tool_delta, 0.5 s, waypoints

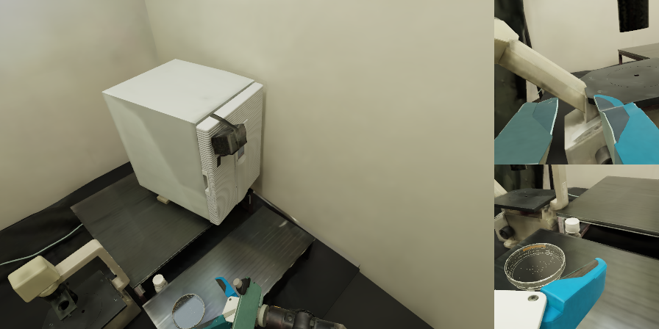R -133 822 306, -90 26 35, 37 1 93, 142. L -508 831 137, -70 -3 72, 71 15 69, 43. Camera 1041, -1 66 75, 100 1 0

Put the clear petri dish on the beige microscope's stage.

R489476499507502497501 L500500500500500500499
